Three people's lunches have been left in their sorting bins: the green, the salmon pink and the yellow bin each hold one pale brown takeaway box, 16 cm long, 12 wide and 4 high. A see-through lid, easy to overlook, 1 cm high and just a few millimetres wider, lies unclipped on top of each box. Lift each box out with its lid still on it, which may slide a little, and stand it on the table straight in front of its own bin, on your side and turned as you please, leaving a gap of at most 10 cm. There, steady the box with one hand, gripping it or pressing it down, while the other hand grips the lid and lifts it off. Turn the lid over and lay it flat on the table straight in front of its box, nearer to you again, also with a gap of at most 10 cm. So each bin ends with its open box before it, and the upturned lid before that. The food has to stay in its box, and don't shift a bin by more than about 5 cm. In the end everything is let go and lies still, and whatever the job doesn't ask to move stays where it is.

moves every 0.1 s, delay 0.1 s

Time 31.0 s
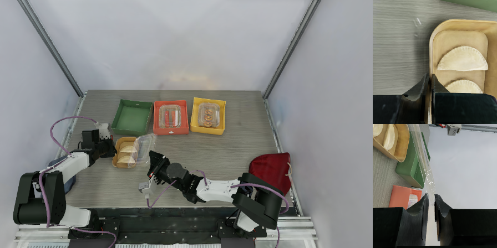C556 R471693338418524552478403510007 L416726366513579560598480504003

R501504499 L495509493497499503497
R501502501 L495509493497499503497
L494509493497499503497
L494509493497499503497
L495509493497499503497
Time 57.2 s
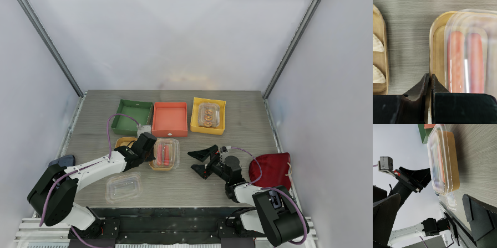C556 R514707337429526566518596480092 L462720358505579561599490505003

R478509518512490503500 L510527513508498494497
R482498515513492504500 L509515513507498494497
R481495513513493503500 L505509507504499497497
R481495511511494503500 L501508502
R482498509509494502500 L499508498
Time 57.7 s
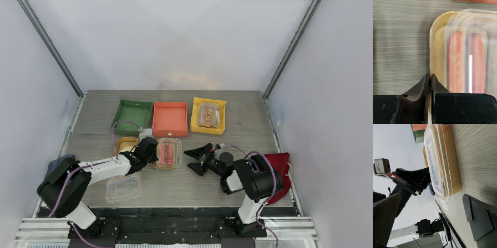C556 R510715343425524562517597483092 L464726362509574567598483506003

R483500507506495501500 L498508497
R484497506506496501500 L497508497
R484496506505497501500 L497508497
R487499504504497501500 L497508497
R490501503503498500500 L498508497
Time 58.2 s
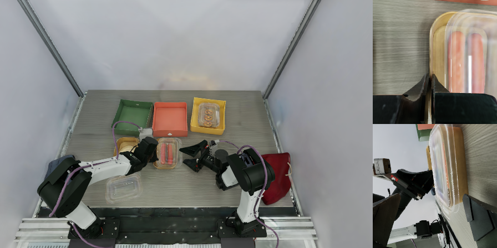C556 R505715346423520560516598488092 L465726362509574567598483506003

R491501504502498500500 L498508496
R489500504503498500500 L498508496
R488501504 L498508497
R488504503 L497508497
R491505501 L497508497
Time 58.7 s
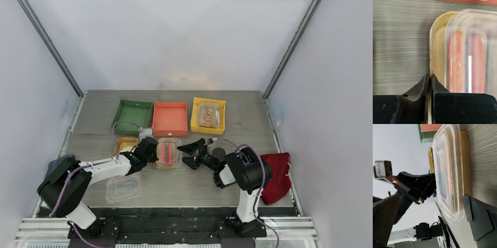C556 R502714349423519561516598490092 L465726362509574567598483506003

R494505500 L497508497
R496506498 L498508496
R496505498 L498508496
R496505498 L498508496
R496505498 L497508497
R496505497 L497508497
R496505497 L497508497
R496505497 L498508496
R496505497 L498508496
R496505497 L498508496
R496504498 L497508497
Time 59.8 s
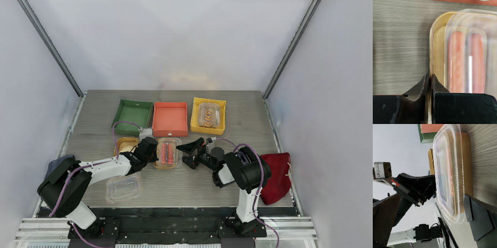C556 R501714349423519561516598491092 L465726362509574567598483506003

R497501498 L497508496
R498498499 L497508496
R498497499 L498508496
R498497499 L497508496
R498497499 L497508496
R498497499 L497508496
R499497499 L497508496
R499497499 L497508496
R499497500 L497508496
R499497500 L497508496
R499497500 L497508496
R499498500 L497508496
R500498500 L497508496
R500498500501499501460 L497508496
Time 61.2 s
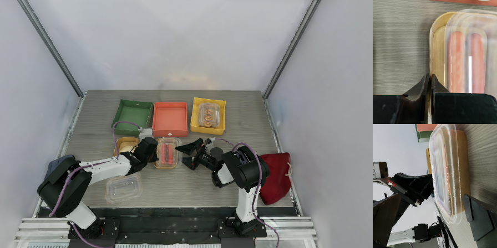C556 R501716349423520560517598489092 L465726362509574567598483506003

R500498500501500500460 L497508496
R500498500501500500460 L497508496
R500498500501500500460 L497508496
R500498500501499500460 L497508496
R500498500501499500472 L497508496
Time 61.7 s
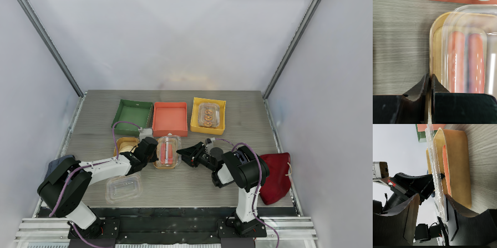C556 R501716349423520560517598490035 L465726362509573567598483506003

R500498500501499500492 L497508496
L497508496
L497508496
L497508496
R500492499 L497508496
R500483499 L497508496
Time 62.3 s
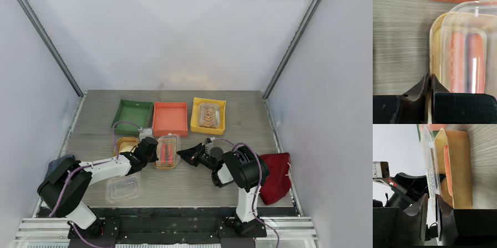C556 R500715349422519560517598491010 L465726362509573567598483506003

R501475499 L497508496
R501470500 L497508496
R507470499 L497508496
R514474498 L497508496
R525475492497500500492 L497508496
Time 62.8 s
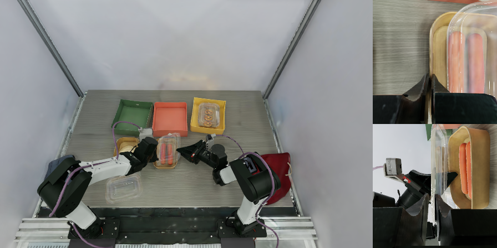C556 R500706349422518560517598493008 L465726362509573567598483506003

R535475489498501500493 L498508496
R528487488497500500493 L498508496
R524495479495501499493 L497508496
R518501474493502498493 L497508496
R520501471493504498493 L497508496
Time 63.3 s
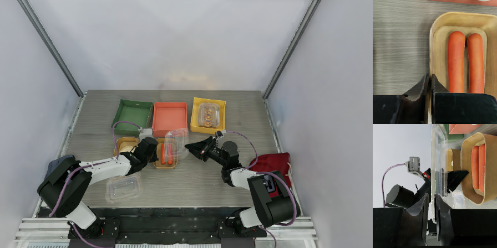C556 R510695347423515562516599495007 L465726363509573567598483506003

R516498480495504499493 L497508496
R515502485495504499493 L497508496
R514508488493504498493 L497508496
R515510487493504498493 L497508496
R513505488495504499493 L497508496
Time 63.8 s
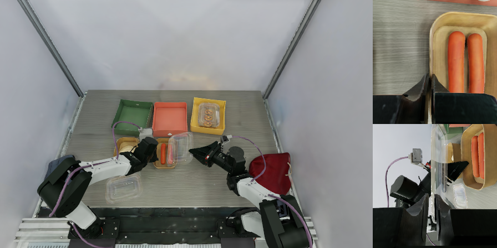C556 R514692340425517564516598493007 L465726363509573567598483506003

R511506489496504499493 L497508496
R510508490495504499493 L497508496
R511509491494504499493 L497508496
R511507492495504499493 L497508496
R511508494495504499493 L498508496
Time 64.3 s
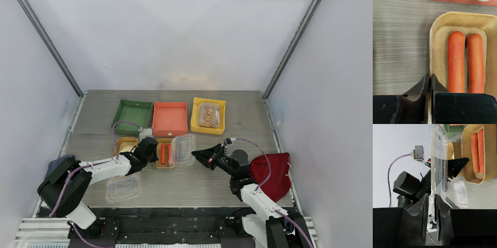C556 R517689337426517566516598493007 L465726363509573567598483506003

R508511495495503499493 L497508496
R506512497495503499493 L497508496
R505513498495502499493 L497508496
R505511498496502499493 L497508496
R505510498497502499493 L497508496
